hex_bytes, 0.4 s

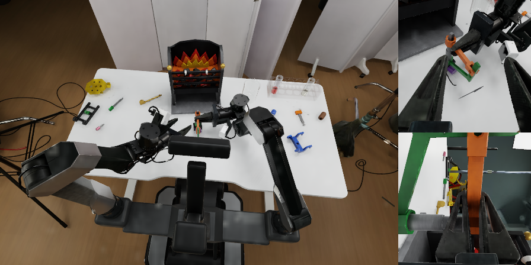R 4 791 522, -98 0 -20, 0 -100 1, 12. L -56 679 425, 60 30 74, 80 -21 -57, 57. Camera 902, 1 87 50, 100 -1 0

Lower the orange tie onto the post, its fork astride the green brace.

8007D57FF800800800FFF800800800800800800651
